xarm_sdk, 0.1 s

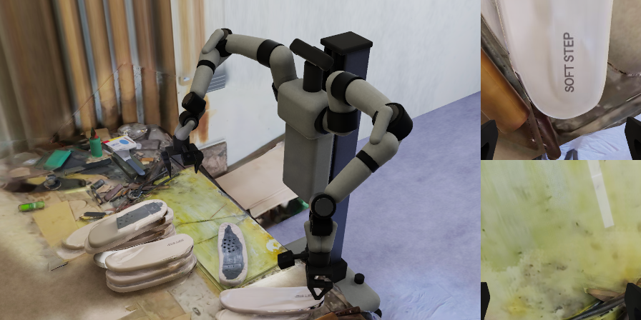R 406 -203 117, 8 14 -99, 98 -20 5, 89. L 316 433 94, 0 0 -100, -53 -85 0, 89. Base. Camera 1058 1251 1250, -43 -71 -56, -85 52 0
right.set_servo_cartesian([406.1, -203.0, 117.2, 177.0, -9.0, 79.2])
right.set_gripper_position(838)
left.set_servo_cartesian([316.4, 433.4, 94.0, -179.9, -0.2, -32.1])
left.set_gripper_position(843)
base.move(0.0, 0.0, 0.0)

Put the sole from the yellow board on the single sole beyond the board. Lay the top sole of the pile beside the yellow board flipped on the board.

right.set_servo_cartesian([400.9, -191.0, 115.4, 177.2, -9.6, 77.9])
right.set_gripper_position(849)
base.move(-0.1, 0.0, 0.0)
